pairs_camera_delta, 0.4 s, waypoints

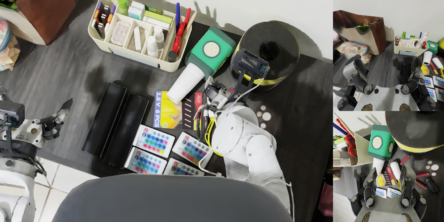R 131 -58 976, -5 -49 87, 87 41 28, 66. L -257 -36 831, 14 -90 42, 99 14 -2, 120. Camera 1065, 0 -17 -99

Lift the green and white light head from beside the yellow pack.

R: position x=-66 y=-16 z=+40 rotation rx=+0.5 ry=-2.6 rz=+11.1 grip=-1
